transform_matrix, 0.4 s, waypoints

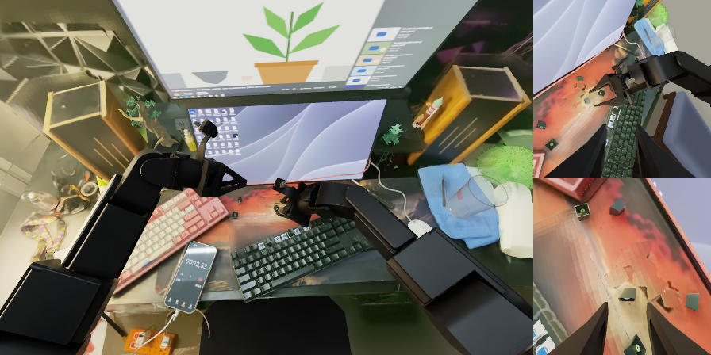R 490 -19 29, 22 59 -77, 94 -35 0, 36. L 473 85 215, 14 -82 -55, -62 -51 60, 28. Base. Camera 218 24 655, 51 0 -86, -1 -100 -1
right matrix: 0.270 0.937 0.220 0.490 0.725 -0.349 0.594 -0.019 0.634 -0.001 -0.774 0.029; gripper: 0.036
left matrix: 0.775 -0.616 0.141 0.473 -0.255 -0.509 -0.822 0.085 0.578 0.601 -0.552 0.215; gripper: 0.028
base: 0.000 0.000 0.000

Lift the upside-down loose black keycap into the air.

right matrix: 0.272 0.938 0.217 0.493 0.726 -0.348 0.594 -0.009 0.632 -0.004 -0.775 0.017; gripper: 0.038
left matrix: 0.776 -0.615 0.140 0.473 -0.255 -0.509 -0.822 0.085 0.577 0.602 -0.552 0.215; gripper: 0.030
